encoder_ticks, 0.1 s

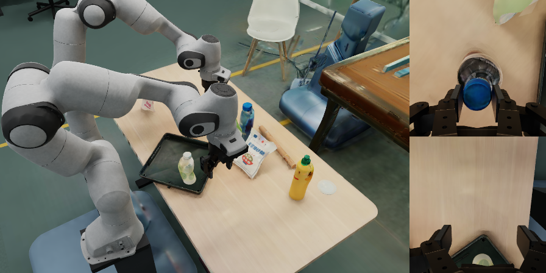R joints -4 -33 -10 -155 -6 122 31, 345 -334 269, 0 0 -100, -100 -8 0, 66. L joints 19 17 -33 -122 13 136 -21, 554 116 158, 0 0 -100, -73 -68 0, 29. Camera -35 -959 1121, 33 64 -69, 88 -47 0
2003,1676,1937,285,1980,3439,2404,66,2264,2242,1669,657,2199,3594,1814,29

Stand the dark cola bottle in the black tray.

2003,1676,1937,285,1980,3439,2404,66,2271,2214,1659,663,2176,3566,1830,0
